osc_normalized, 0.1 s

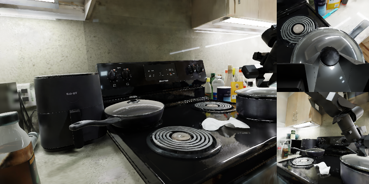R 303 -336 131, 43 -44 -79, -72 -69 0, 35. Camera 81 463 219, 82 -56 -13, -57 -82 -7

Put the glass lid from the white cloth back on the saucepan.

[-0.003, -0.001, -0.011, 0.000, 0.000, 0.000, 1.00]
